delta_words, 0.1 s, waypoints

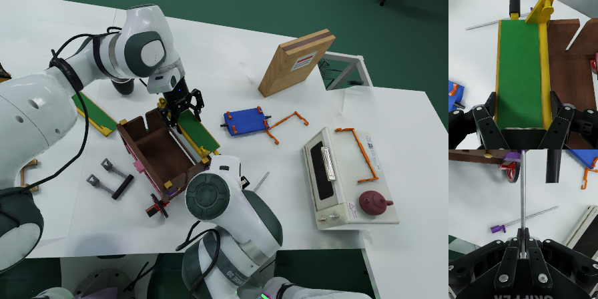R 145 645 168, 32 92 25, 71 -40 58, 7. L 7 645 390, 38 85 -36, -77 7 -63, 73. Camera 868, 17 89 43, 98 -19 0

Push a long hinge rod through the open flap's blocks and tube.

R down 1 near 1 tipaway 0 close 7 L left 3 down 2 away 1 tipaway 0 close 40
